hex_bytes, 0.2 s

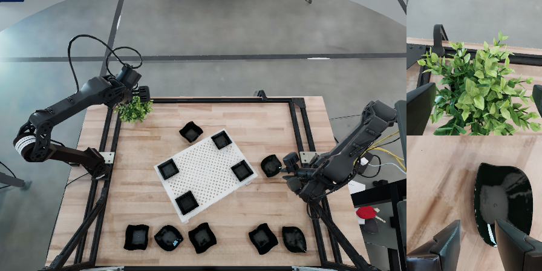R 333 875 234, -44 85 30, -44 -49 76, 27. L -306 741 532, -5 82 57, 100 0 9, 79. Camera 930, 0 91 43, 100 1 0

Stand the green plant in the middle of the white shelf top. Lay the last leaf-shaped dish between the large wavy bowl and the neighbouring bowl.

8038048468048017C6A527C1809850800800800000
